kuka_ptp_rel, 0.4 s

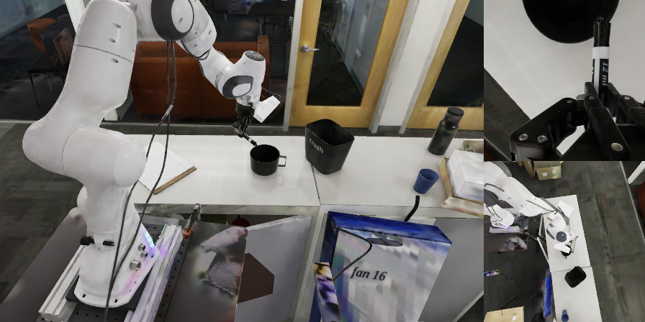R joints -11 39 -11 -107 32 145 -115, 599 -224 178, 11 14 -98, -92 39 -5, 17. Camera -440 -385 912, 76 12 -64, 15 -99 0

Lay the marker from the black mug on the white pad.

PTP_REL {A1 5.21, A2 -1.68, A3 0.05, A4 -5.59, A5 -1.88, A6 5.19, A7 1.98}
GRIP(0.3)
